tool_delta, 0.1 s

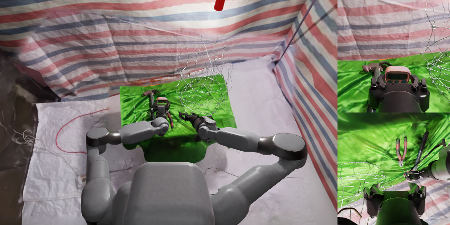R 107 1095 457, -31 70 65, -94 -34 -8, 87. L -45 1185 590, 1 54 84, 100 0 -1, 70. Camera 1264, 0 92 38, 100 0 0

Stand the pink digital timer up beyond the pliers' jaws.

R504485474499501500501 L497512517502502498459
